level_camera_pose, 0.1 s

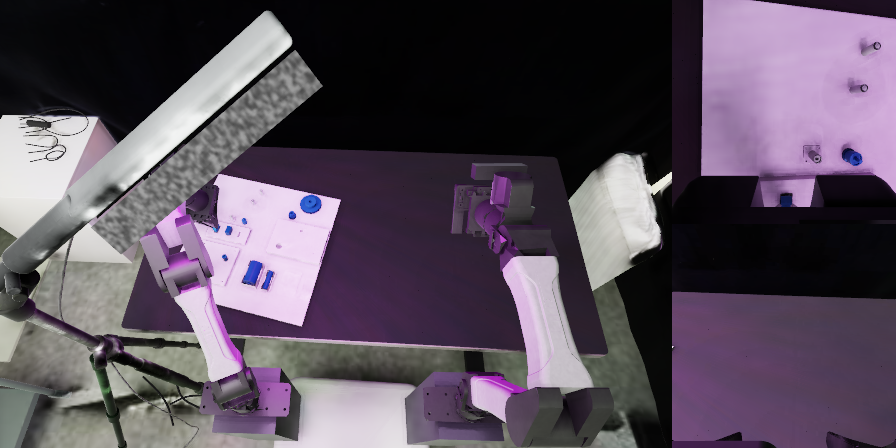R 282 759 440, 0 66 75, 100 0 -1, 73. L -353 964 549, 23 94 27, 96 -17 -23, 7. Camera 998, -2 87 50, 100 2 0
R571690360500566575600500499073 L412741387523594527596483477007

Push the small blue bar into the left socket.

L411741387513592537597496475000
